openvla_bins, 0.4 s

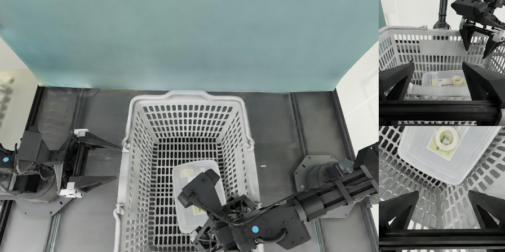R 68 236 590, -10 28 96, 77 -59 25, 63. L -182 85 552, 100 1 2, 0 90 -43, 64. Camera 840, 2 -40 -92

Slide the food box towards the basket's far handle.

120 148 148 116 152 161 253 128 128 128 128 128 128 255
